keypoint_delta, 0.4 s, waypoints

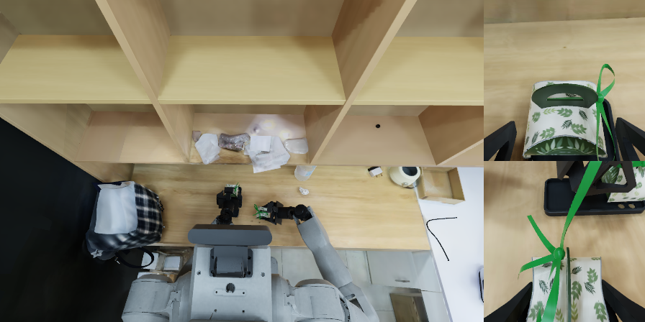R 93 1224 278, -81 57 13, 16 0 99, 56. L -77 1229 387, 8 53 84, 100 0 -10, 83. Camera 1280, -1 91 42, 100 1 0

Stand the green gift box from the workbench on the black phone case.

R494500501504499523497499478 L473469449498500504488500498
